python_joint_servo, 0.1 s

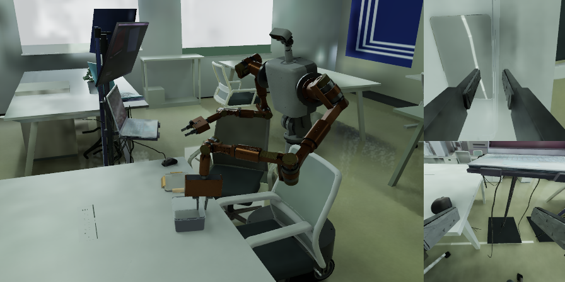R joints 81 -90 -68 -116 22 29 -6, 419 -470 120, 93 -3 -37, -2 -100 2, 84. L joints 27 61 -43 -73 -62 85 58, 585 368 64, 4 -12 -99, -98 21 -6, 26. Camera 1032 1743 896, -32 -88 -34, -94 34 0
right.servo_j([1.418, -1.575, -1.178, -2.022, 0.388, 0.513, -0.112])
right.gripper.move(0.084)
left.servo_j([0.470, 1.071, -0.747, -1.281, -1.086, 1.485, 1.015])
left.gripper.move(0.026)

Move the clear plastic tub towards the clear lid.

right.gripper.move(0.083)
left.servo_j([0.477, 1.076, -0.744, -1.271, -1.081, 1.472, 1.021])
left.gripper.move(0.013)
